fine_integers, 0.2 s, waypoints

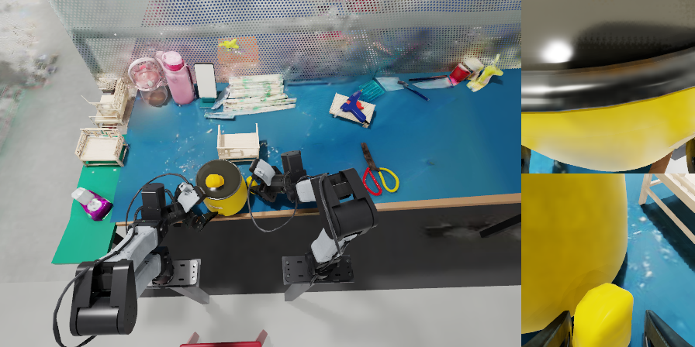R 280 -42 34, 32 75 -58, 92 -39 0, 47. L 209 114 50, 50 -69 -52, -81 -58 -1, 98. Camera -161 -34 940, 47 -3 -88, -3 -100 2
28018,-4216,3446,-20137,-13375,-10408,4685,20948,11351,4970,21387,-11049,12107,9820

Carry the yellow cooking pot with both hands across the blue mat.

27284,-4283,2973,-20200,-13173,-9961,4717,20550,11443,4432,21473,-10922,11796,9820
